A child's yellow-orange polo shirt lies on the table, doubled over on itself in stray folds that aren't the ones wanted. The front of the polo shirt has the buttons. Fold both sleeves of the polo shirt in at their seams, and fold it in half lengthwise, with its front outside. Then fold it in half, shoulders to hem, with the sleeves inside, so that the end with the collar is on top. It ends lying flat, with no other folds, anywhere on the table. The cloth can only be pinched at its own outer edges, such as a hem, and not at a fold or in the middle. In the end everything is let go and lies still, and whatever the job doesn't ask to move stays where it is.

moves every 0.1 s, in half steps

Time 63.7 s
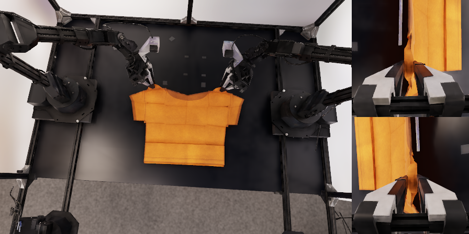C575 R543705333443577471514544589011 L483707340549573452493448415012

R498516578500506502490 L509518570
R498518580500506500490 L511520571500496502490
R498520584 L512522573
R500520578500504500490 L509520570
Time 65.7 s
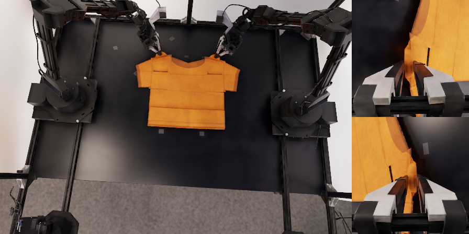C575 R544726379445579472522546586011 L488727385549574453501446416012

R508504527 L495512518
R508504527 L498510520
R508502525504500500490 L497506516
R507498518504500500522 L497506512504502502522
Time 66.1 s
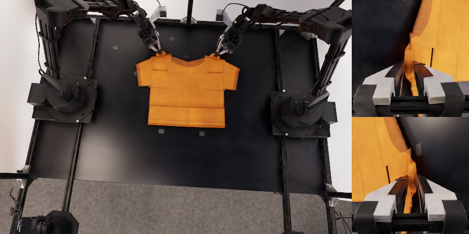C575 R545727381446579472523546586013 L488729388548574453502446416013

R507496516506500500523 L497502508504502502522
R503490514504500502517 L500496506504502500517
R501488512 L504488506
R501486512 L504488504
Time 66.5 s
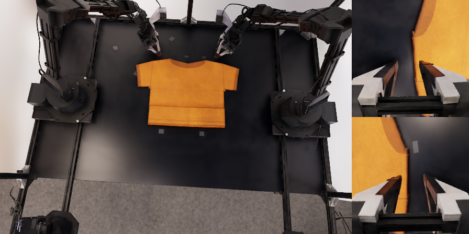C575 R545728382447580472523545586032 L487731388546575454502447415032

R501486512 L504488504
R498490506 L504488504
R498490504 L504488504
R498492502 L502490502
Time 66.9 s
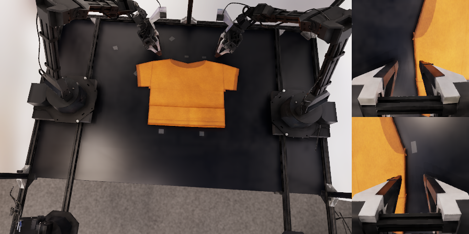C575 R546728382446580473523545586032 L487730388547576454502447415032

R498492502 L502492502
R498494502 L502494500
R498496502
hold
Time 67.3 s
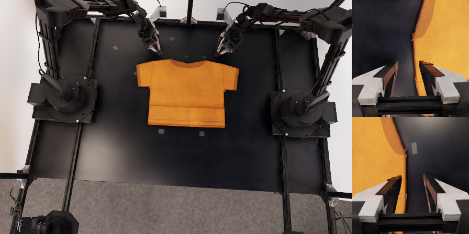C575 R545727383446580473522545587032 L488729388547575454501448415032

hold
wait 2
R505478490504504496500 L493480488502496504500
R512458479508508493500 L488458479506494506500
R512456451505506488500 L484456453507496512500
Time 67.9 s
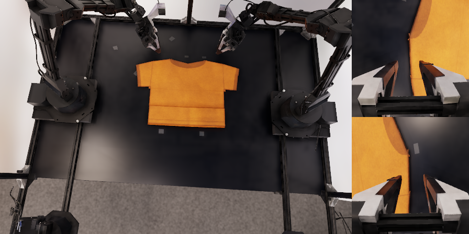C575 R547721383446581478526541587032 L486724388548577458504450413032

R506470423503502484500 L489466429505500514500
R501480406501500482500 L491476412503502516500
R501488402501496482500 L493486408505504516500
R501496402499494482500 L491494408505506516500
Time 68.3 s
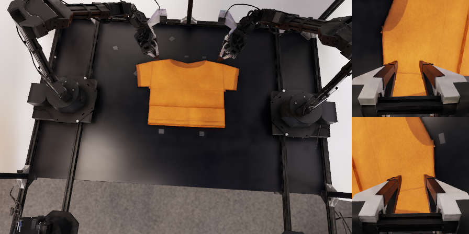C575 R546715370453586481531536588032 L485718375541582461508454412032

R501502402499494482500 L491498408505506516500
R503506432499496488500 L493502436503506512500
R503510432501494490500 L493506436503506512500
R502512424501494488500 L491510430503506512500
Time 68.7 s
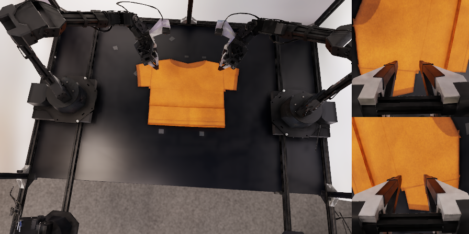C575 R546714359458589482531533589032 L485716364535585462508456410032

R499510408501490486500 L491508412505510514500
R501512430499490488500 L495510434505510510500
R503516432501490488500 L495512436505510510500
R504518425503490488500 L493514432505508510500
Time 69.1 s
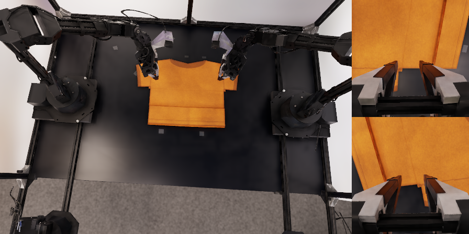C575 R545713347463591482528530591032 L484715352530588463505460409032

R501518408503486488500 L494514414507512510500
R503518430501488490500 L493514434505510508500
R503520434503488490500 L493516438505510508500
R505522427503488488500 L493518434507510510500
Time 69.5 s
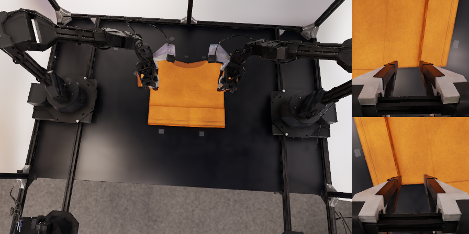C575 R543713335467593482523527594032 L484715341525590464502462407032

R501524410505484488500 L494520416507514510500
R505522433503488490500 L493518434505512508500
R505526437503488490500 L494522440507510508500
R505528431505488490500 L493524436509508507500
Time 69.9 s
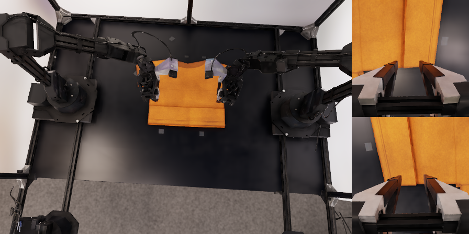C575 R542714324471594482518523596032 L485716329521592466497466406032

R504530415505484490500 L494528418509512509500
R507528435503486490500 L493524438507512508500
R508532447505490490500 L494528450507508508500
R509536453505492488500 L497530460507504508500
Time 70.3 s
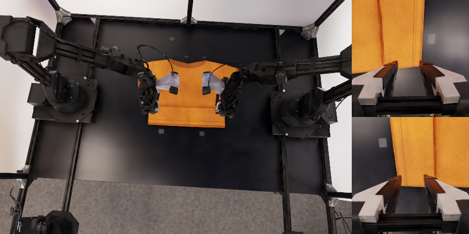C575 R541715313475595483512520597032 L484718319516593468493469405032

R506538449505492490500 L499532456506506506500
R507536457503492490500 L499528458506506506500
R506532467503494492500 L502526468506504506500
R506532475503496490500 L502526476504504506500
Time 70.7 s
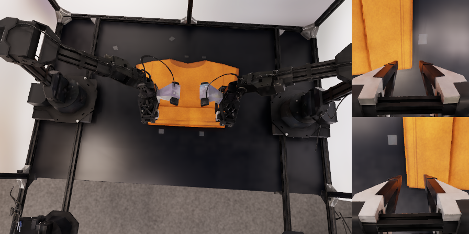C575 R541718307478596484509518598032 L484720312514594470491471405032

R505532482503496490500 L501528484504502506500
R505532484503496490500 L501528488504502506500
R501530486503498492500 L501528486504502506500
R501530484501498492500 L501528486504502506500
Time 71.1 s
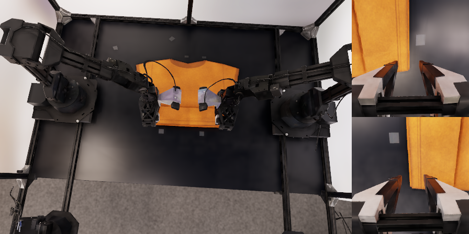C575 R541721305481597485508517598032 L484722310512595471491472404032

R501528486502498494500 L501526488
R501524490502498494500 L501522492
R501518492 L502518496
R504516494 L500516496
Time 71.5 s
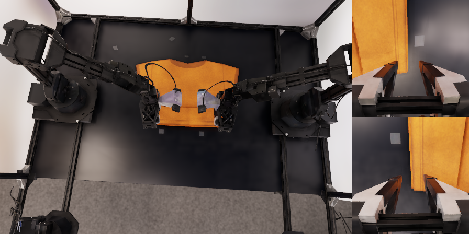C575 R541722304482597485508517598032 L484723309511595472491472404032

R504516496 L500516498
R504516496 L500516498
R504516496 L500516498
R502512496 L500512498
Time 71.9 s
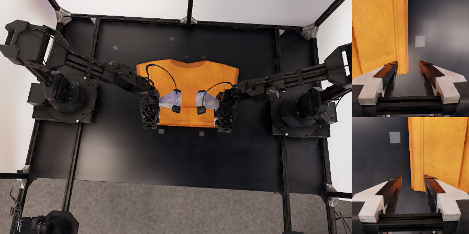C575 R541723303484598485508516598032 L484725309510596472491473404032

R502508498 L500506498
hold
hold
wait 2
R504510496 L502508500
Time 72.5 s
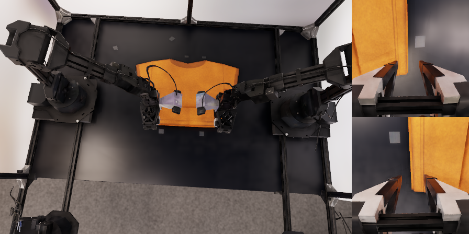C575 R541724303484598485508516598032 L484725309510596473491473404032

R507518491500498502500 L506514498
R507520491 L506516498
R512522495 L504514498
R512522499 L502514498
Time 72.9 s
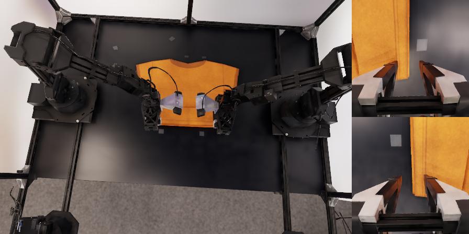C575 R540726302482597485507516598032 L485728309510596473492473404032

R512522499 L500514498
R514522499 L496516500
R518522499 L492518501
R516516499 L490514501
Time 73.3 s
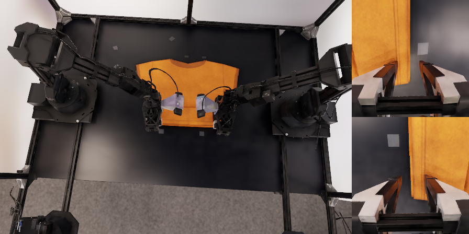C575 R540729302482597485507516598032 L485730308511596472491473404032

R518518501 L486516501
R520520501 L482518503
R520520501 L482518503
R522518500500500494500 L480516503
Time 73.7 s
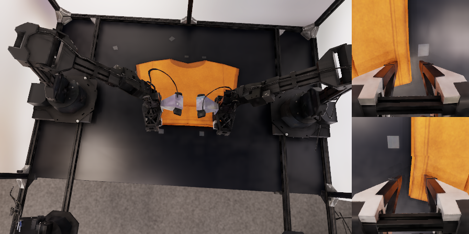C575 R540729302480597485506516598032 L486730308513595472491473404032

R522518500499500492500 L480516503
R522516500499500492500 L482514503
R522516500499500492500 L482514503
R522516500499500492500 L480514503500500506500
R522516500499500492500 L480514503500500506500
R522516500499500492500 L480514503500500506500
R522516500499500492500 L482514503
R522516500499500492500 L482514503
R522516500499500492500 L482514503
R522516500499500492500 L480514503500500506500
R522516500499500492500 L480514503500500506500
R522516500499500492500 L482514503
R516508501499500492500 L486508501
R510502499500500494500 L492502501502500506500
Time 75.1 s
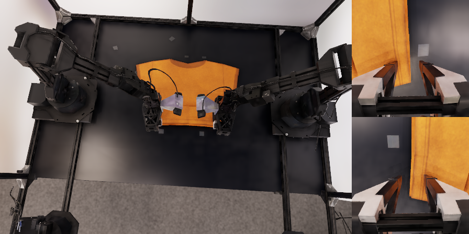C575 R540729302481597485507516598032 L486730308512595472491473404032

R512502499500500494491 L490504501502500506491
R510504499500500496491 L492504501500502504491
R510506499500500496494 L492504501500502504494
R508504499 L494504500
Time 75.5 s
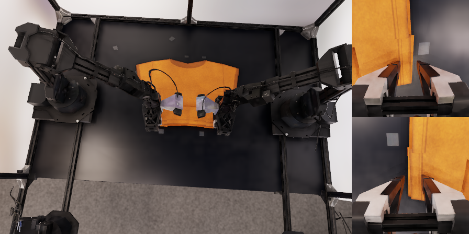C575 R541729302482597485507516598024 L485730308511596473492474404024

R508504499 L494504500
R508504499 L494504500
R508504499500500496476 L496504500500500502476
R506504500500500498476 L496502500500500500476
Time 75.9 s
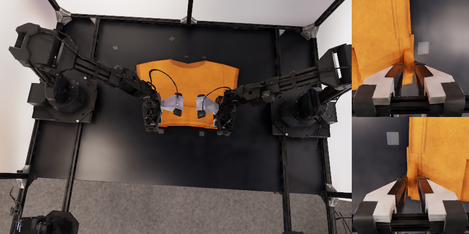C575 R541730302483597485507516598012 L485731308510596473492473404012

R504502500500500498489 L496502502500500500489
R502502500500500500489 L496500502500500500489
R502502500500500500489 L496500502500500500489
hold
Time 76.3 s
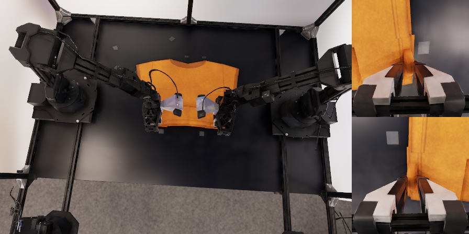C575 R541730302483597485507516598012 L485731308510596473492474404012

hold
hold
hold
hold
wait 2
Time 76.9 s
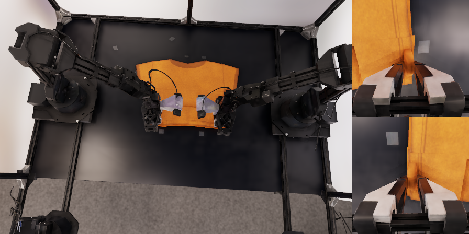C575 R541730302483597485507516598012 L484731308510596473491474404012

R500472504 L502472502
R500442506 L502444506
R498410506 L506412506
R488388505 L514392503
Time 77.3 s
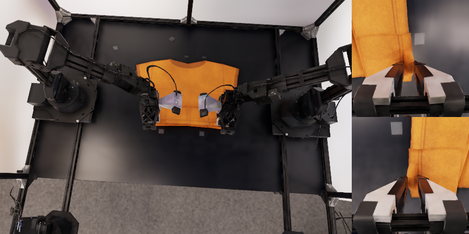C575 R544722302486598485507516598012 L483722309508596473491474404012

R482380505500500506490 L514384501
R482378505500500506490 L514384501
R484380495500502506490 L511386491
R483380485501502508490 L513386483
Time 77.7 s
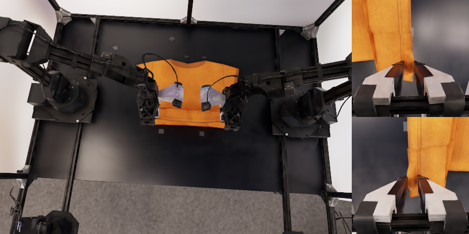C575 R544706302487598485508516598012 L483707309508596473491474404012

R483418457501500508490 L509424453
R481454431501498508490 L505462427
R483478437498498506490 L505486429
R481494435498498506490 L507502429
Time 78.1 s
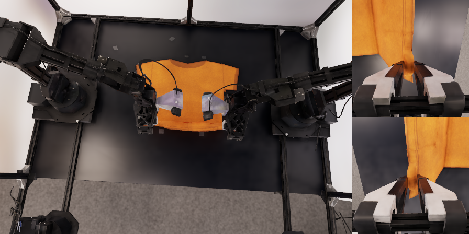C575 R543699292486598485508516598012 L482699299508596473491474404012

R479506433 L509514427
R479508437500500506490 L507516433
R481516437500500506490 L507526429
R479526437498500506490 L509536431
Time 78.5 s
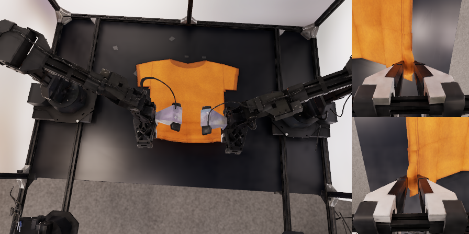C575 R542703281486598486508516598012 L482703289509596473492474404012

R480524445498500506490 L507534439
R482534449 L504544446
R484546451 L504554448
R487542459 L501552456
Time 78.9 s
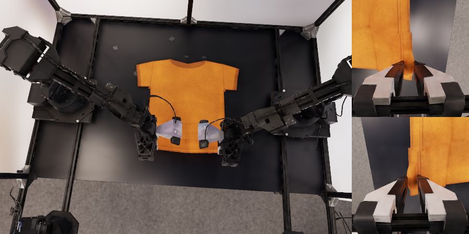C575 R540711272485598485508516598012 L482711280510596473491474404012

R491544465 L501552460
R490544473 L501550466
R492540475 L502548472
R492534479 L500540474
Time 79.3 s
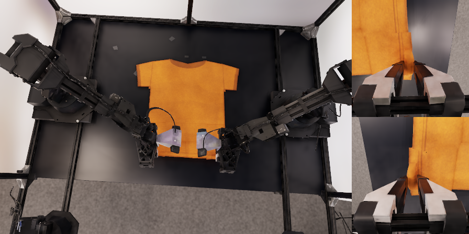C575 R540720268484598485507516598012 L482720276510596474491475404012

R495518484 L501526482
R493514488 L499520484
R493512490 L499520486
R495514490 L499522486
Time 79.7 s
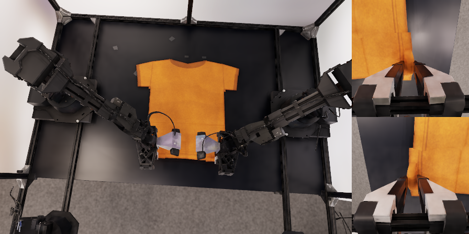C575 R540723266484598485508516598012 L482724274510596474491475404012

R495512490 L499520486
R493510490 L499518488
R493510492 L499516488
R493508490 L499518488
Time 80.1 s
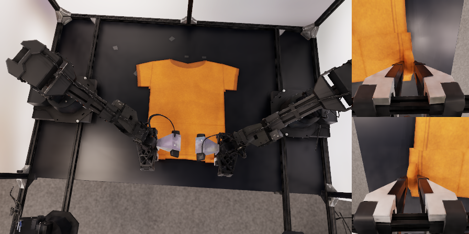C575 R539727265484598485508516598012 L482726273510596474491475404012

R495504492 L499512488
R496498494498500502522 L499506490500500500522
R496494496498500502522 L499502490500500500522
R494492496498500504517 L499502492500500500517
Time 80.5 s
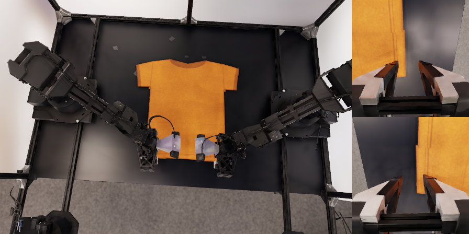C575 R540727265484598485508516598031 L482728273510596474491475404031

R494494496 L502500494
R494494496 L502500494
R496494498 L502500494
R496494498 L504498496
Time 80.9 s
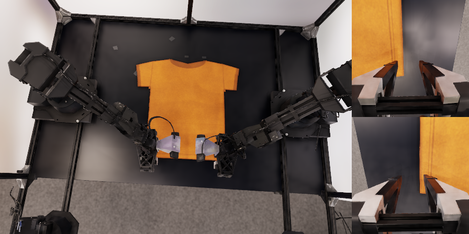C575 R539727265484598485508517598032 L481728272509596474491475404032

R496494498 L504496496
R496494498 L504496498
R498494498 L504498498
R498494498 L504498498
R498496498
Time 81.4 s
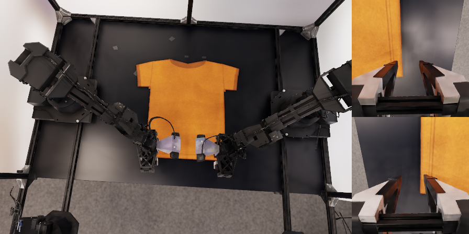C575 R539727265483597485508517598032 L482728272510596474491475404032

hold
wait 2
R505478514500490498500 L495480514500508500500
R510458527502482498500 L492460529500518500500
R516454549500474498500 L490450551500528500500
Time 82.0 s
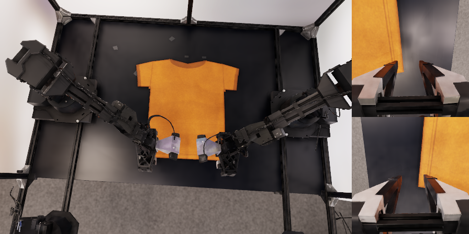C575 R541722266484597484498516599032 L481725273507596473483475405032

R517458569500470498500 L488452575500534500500
R519476563500478496500 L487468567500524502500
R523486566502478496500 L483480569500524504500
R529490570502474496500 L477484574500528502500
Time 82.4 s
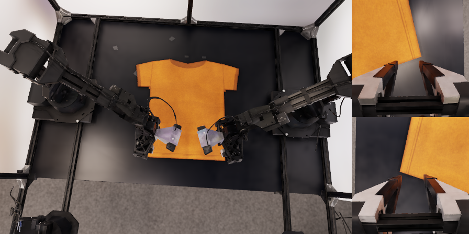C575 R543717276487597482479515596032 L480719283502596472465475410032

R527492568502476494500 L479486572500526502500
R528496574500478494500 L480488578500524502500
R530498578500474494500 L476490582500528504500
R530500574500476494500 L476492578500526504500
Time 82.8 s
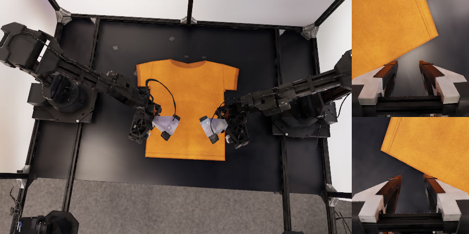C575 R547715289491598481461515591032 L478717295497596472449475418032

R530500576500476494500 L476494580500526504500
R532502578502474494500 L474498582500528502500
R532504576502476494500 L476500580500526504500
R532508578501476492500 L474502582500526504500
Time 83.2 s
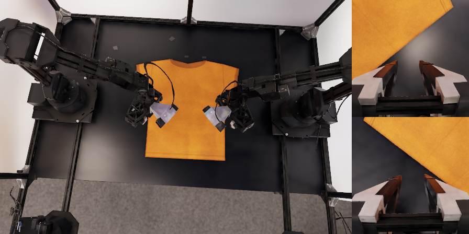C575 R552714301496598481445514582032 L476716307491596473435474428032

R534508580499474492500 L472502584500530504500
R534508578499476492500 L472504580500528504500
R534512576500476494500 L474506580500526504500
R534512578500474494500 L472508580500530504500
